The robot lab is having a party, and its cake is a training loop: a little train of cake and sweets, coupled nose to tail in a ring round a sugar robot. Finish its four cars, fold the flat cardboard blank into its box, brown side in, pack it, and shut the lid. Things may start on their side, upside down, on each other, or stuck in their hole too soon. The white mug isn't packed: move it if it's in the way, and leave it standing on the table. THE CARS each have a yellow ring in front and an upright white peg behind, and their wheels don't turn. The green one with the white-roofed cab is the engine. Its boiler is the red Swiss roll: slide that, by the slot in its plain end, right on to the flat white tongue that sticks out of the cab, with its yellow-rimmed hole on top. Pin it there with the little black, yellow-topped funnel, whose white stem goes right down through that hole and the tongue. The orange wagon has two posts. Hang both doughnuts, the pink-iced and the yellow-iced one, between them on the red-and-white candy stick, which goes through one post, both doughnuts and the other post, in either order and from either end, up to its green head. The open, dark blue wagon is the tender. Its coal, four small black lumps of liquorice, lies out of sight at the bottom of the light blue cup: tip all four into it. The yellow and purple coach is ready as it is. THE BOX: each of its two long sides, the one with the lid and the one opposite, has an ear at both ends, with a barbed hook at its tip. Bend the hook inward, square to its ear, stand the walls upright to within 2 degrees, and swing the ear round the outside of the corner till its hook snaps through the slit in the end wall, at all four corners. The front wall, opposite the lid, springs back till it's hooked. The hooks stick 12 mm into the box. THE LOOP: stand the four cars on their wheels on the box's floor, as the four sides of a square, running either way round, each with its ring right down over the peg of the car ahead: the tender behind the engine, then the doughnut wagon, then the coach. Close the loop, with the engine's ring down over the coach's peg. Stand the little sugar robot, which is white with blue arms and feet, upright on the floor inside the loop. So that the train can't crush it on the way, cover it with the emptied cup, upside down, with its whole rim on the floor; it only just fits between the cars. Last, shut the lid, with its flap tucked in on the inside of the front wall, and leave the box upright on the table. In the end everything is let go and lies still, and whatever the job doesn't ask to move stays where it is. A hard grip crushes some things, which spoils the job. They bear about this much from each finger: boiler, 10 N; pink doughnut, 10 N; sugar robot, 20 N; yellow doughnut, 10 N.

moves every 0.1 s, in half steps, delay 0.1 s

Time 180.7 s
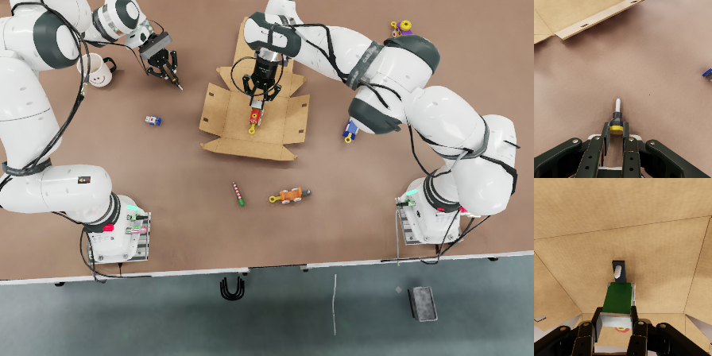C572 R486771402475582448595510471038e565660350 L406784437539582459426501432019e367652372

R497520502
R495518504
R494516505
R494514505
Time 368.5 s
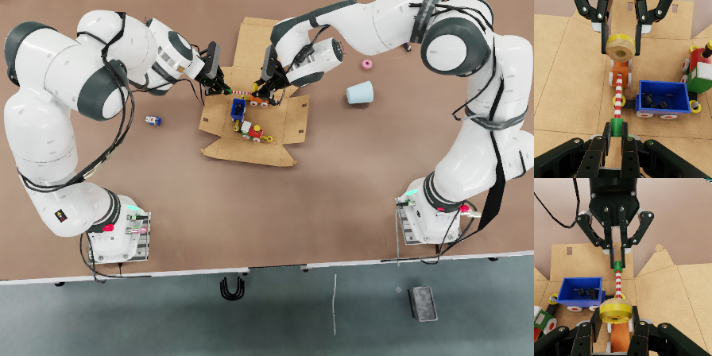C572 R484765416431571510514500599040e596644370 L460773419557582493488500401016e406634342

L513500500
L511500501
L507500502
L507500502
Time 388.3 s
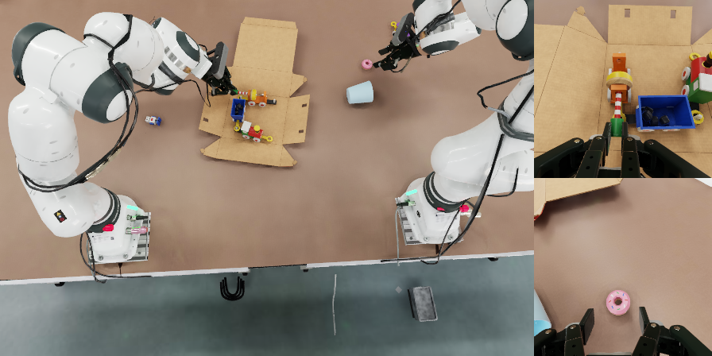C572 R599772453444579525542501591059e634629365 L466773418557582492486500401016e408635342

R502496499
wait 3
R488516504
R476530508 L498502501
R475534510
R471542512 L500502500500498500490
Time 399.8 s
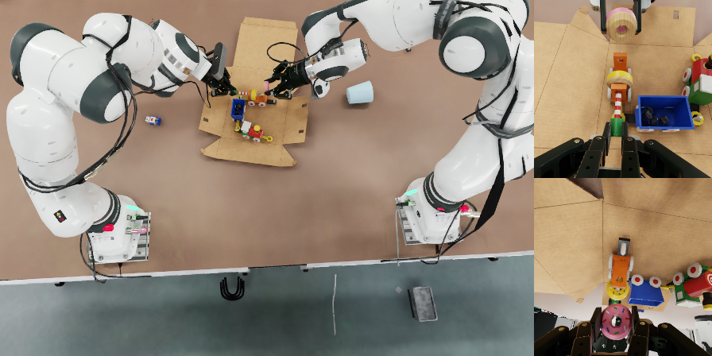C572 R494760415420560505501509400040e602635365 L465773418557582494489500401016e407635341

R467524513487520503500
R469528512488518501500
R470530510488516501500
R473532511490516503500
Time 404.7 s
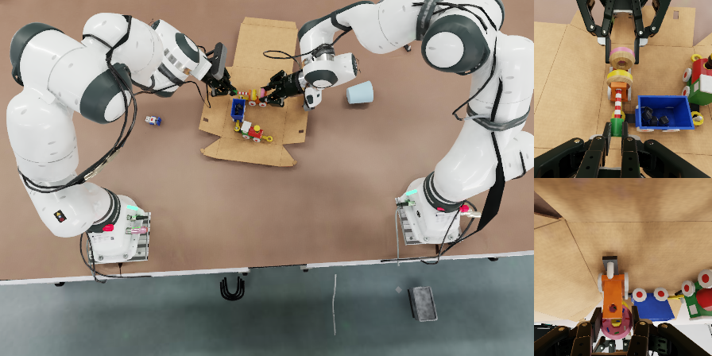C572 R490771415420559508489499401040e598644372 L465773418557582493489500401016e407635341

R484524512
R485522509
R488518507
R491510505
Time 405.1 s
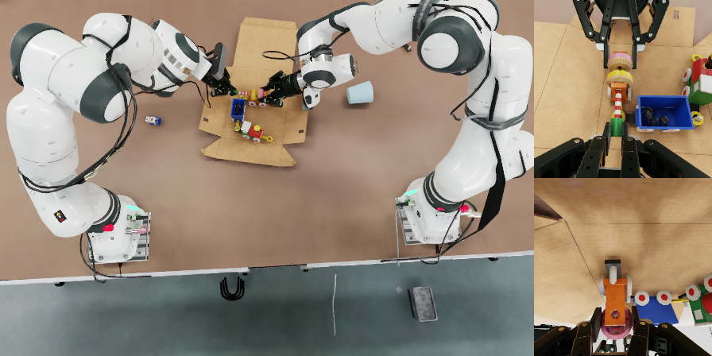C572 R489774416420559509490500401040e597645373 L465773418557582493489500401016e407635341

R497500502
R501494502
R503492500
R504492499
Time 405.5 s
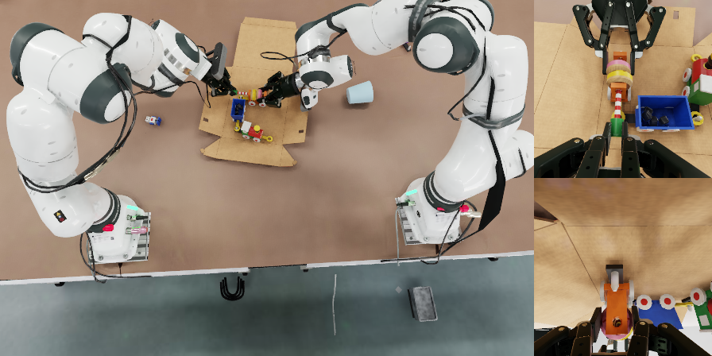C572 R488775416420559509490500401040e596647374 L465773418557582493489500401016e407635341

R503492498
R503492498
R503492498
R503492498
R503492498
R503494498
R505496496
R506498495
R506500495
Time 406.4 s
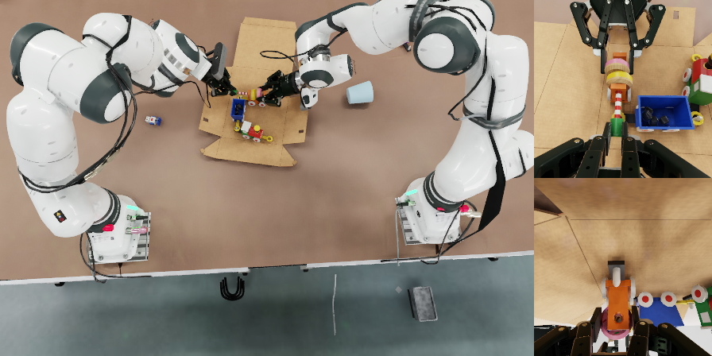C572 R488774417420559509489501401040e596647374 L465773418557582493489500401016e407635341

R505502494
R505502496
R503500498
hold
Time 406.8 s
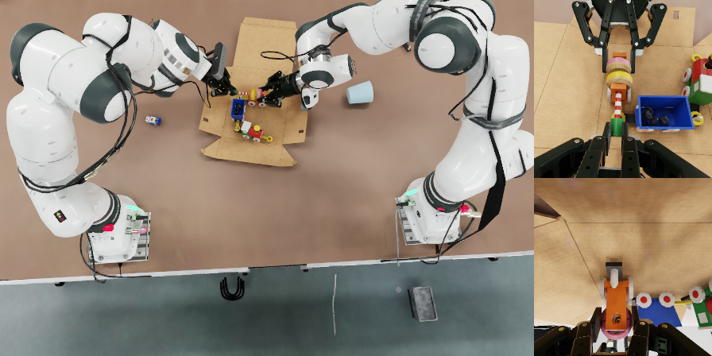C572 R488774416420559509490501401040e596647373 L465773418557582493489500401016e407635341

hold
hold
hold
hold
R502500499
R503502498
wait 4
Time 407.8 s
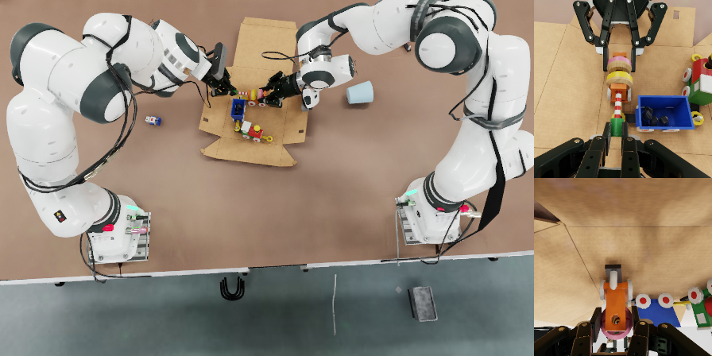C572 R489775416420559509490500401040e597646373 L465773418557582493489500401016e407635341

hold
hold
R497498500
R497496500
R497498500
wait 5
L509500498
L516500498500498500490
L526500495
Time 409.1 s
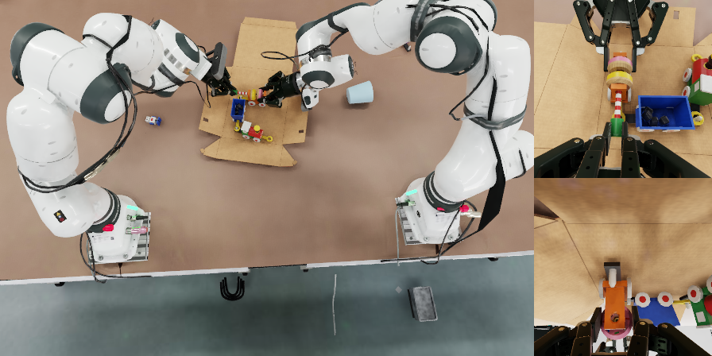C572 R488774416420559509490500401040e597646373 L466773418557582494489500401016e408635341

L534500494
L536502495
L535502496
L532502495500494503490
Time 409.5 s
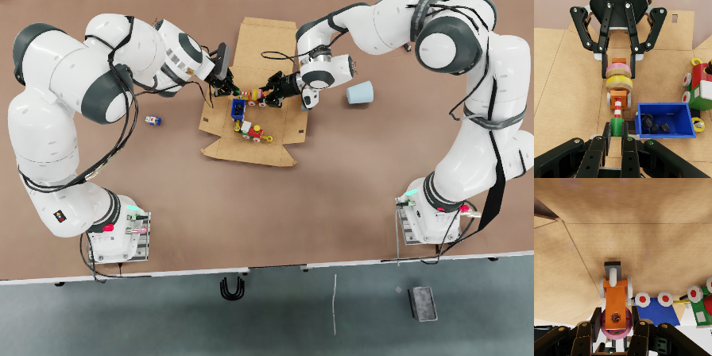C572 R488774416420559509490500401040e597646373 L468773417557582493487500401016e408635341

L529502498500494503490
L528502496501494502490
L526500498501494502490
L526500498501494502490
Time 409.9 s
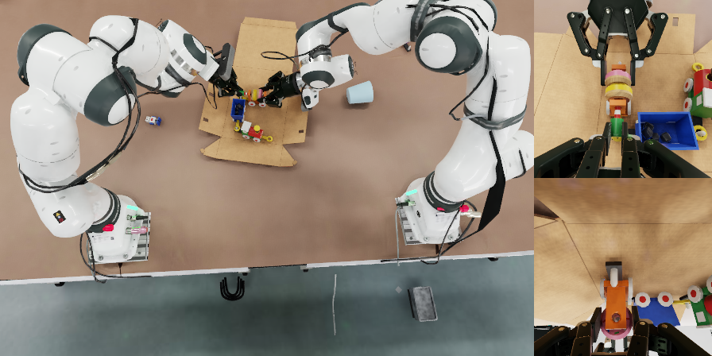C572 R488774416420559509490500401040e597646373 L472773417557582493487500401016e410636341

L524500499500492503490
L522500498498492501490
L516502498498494501490
L512502499500494500490
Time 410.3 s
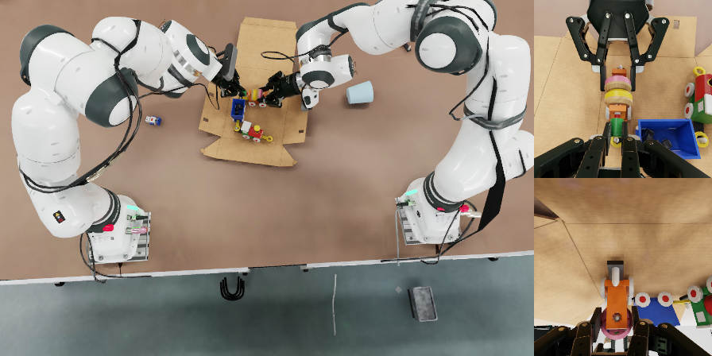C572 R488774416420559509490500401040e597646373 L474773417557582493487500401016e410636341

L510502500501494502490
L510500500500494500490
L510500500501494502490
L507500499
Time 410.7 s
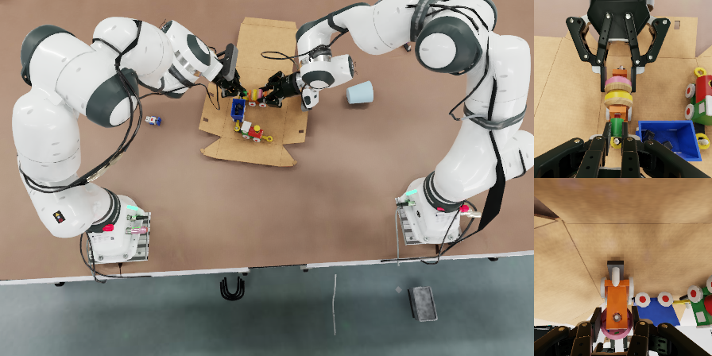C572 R488774416420559509490500401040e597646373 L474773417557582493488500401016e411636341

L504500499
hold
hold
hold
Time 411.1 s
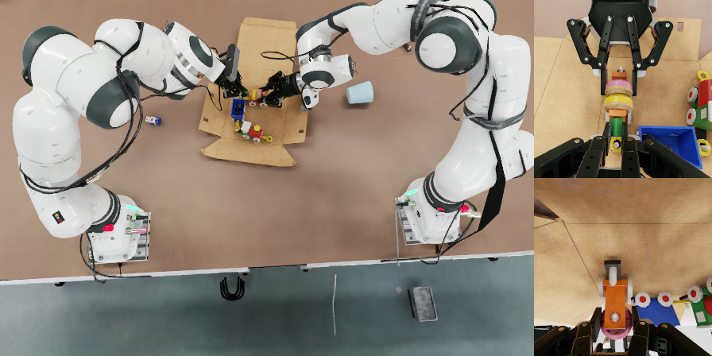C572 R488774416420559509490500401040e597646373 L476773417557582495490501401016e411636340

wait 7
L499500498
L502500499
L503500498
L506500498
L506500498
L506500498
L506500498
L506500498
L506500498
L506500498
L504500499
L504500499
L504500499
hold
hold
hold
hold
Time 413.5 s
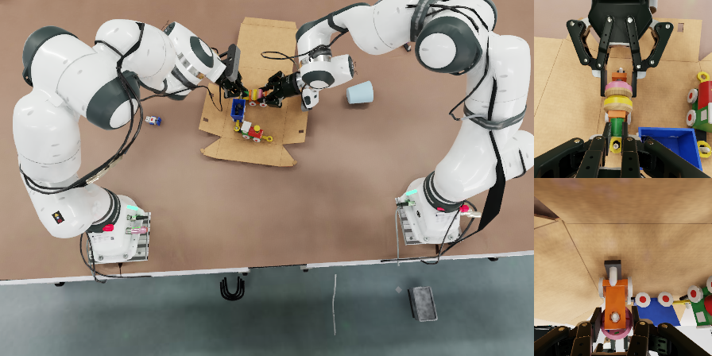C572 R488774416420559509490500401040e597646373 L476773416557582495490501401016e411636340

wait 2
R498500501498500501513 L501502502499500498514
R498500501498500501513 L501502502499500498514
R498500501500500500512 L501500502499500498514
L498500501499500498506
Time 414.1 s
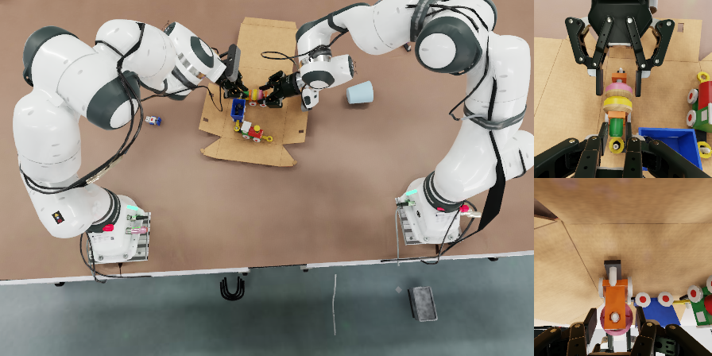C572 R488774416420559509489500401053e597646373 L476773416556582495490501401027e411637340

hold
hold
hold
hold
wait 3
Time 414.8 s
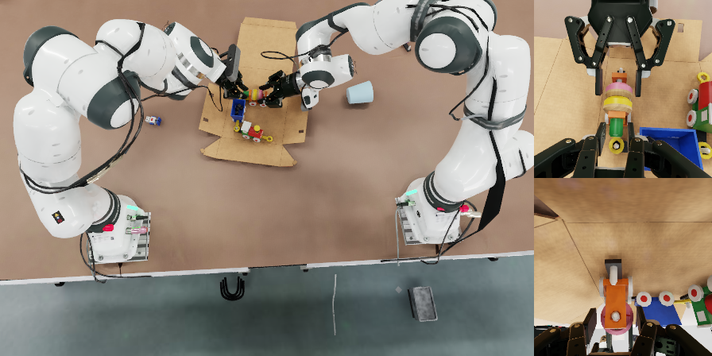C572 R488774416420559509489500401053e597646373 L476773416557582494490500400030e411637340

R519478498 L488470501
R538454496 L477442503
R554430494 L463414501
R570410489 L454394496
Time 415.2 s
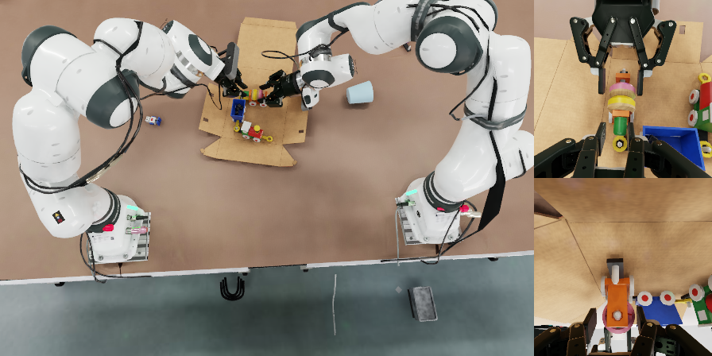C572 R489773417420559509488500401053e597645373 L475771418557582495491501400030e410636340

R562424482 L458414485
R551444478 L468442475
R535468473 L477472467
R524484472498494501500 L483492468498504507500
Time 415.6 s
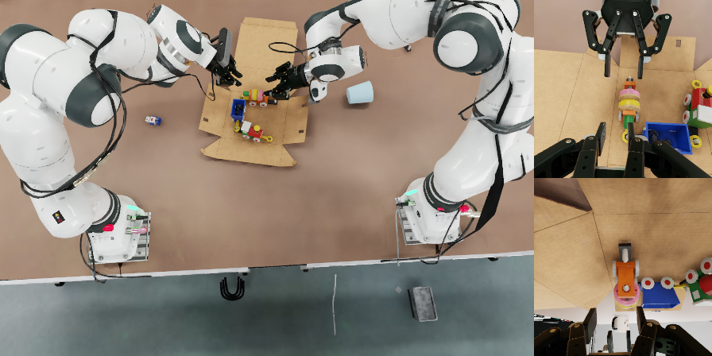C572 R495764418420559511487501401053e602639369 L472759421559581496491501400030e404631337

R519490475498494501500 L485498471498504507500
R515490481498494501500 L488498474498502507500
R515486486 L491494479
R509484493 L493490485
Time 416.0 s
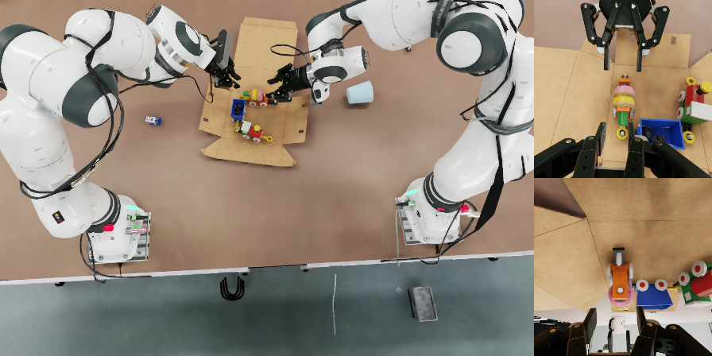C572 R496764416420560509489500401053e603637368 L471760418557582494490500400030e404630337

R506486495 L495490494
R502492496 L496494501
L495500504
R497502500 L498504504
